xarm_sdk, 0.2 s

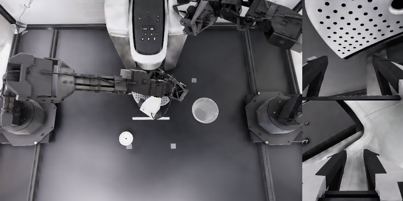R 259 -83 324, 50 74 -44, 83 -56 1, 21. L 139 -82 53, 41 -27 -87, 58 82 2, 55. Camera -150 -6 785, 28 1 -96, 0 -100 -1
right.set_servo_cartesian([258.7, -82.8, 324.2, 178.7, -63.9, 57.3])
right.set_gripper_position(296)
left.set_servo_cartesian([138.7, -81.8, 53.1, 178.6, 29.2, 144.1])
left.set_gripper_position(762)

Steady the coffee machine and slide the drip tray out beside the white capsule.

right.set_servo_cartesian([257.8, -85.1, 317.1, 179.2, -62.0, 56.6])
right.set_gripper_position(310)
left.set_servo_cartesian([143.6, -105.7, 46.1, 180.2, 28.5, 136.4])
left.set_gripper_position(764)
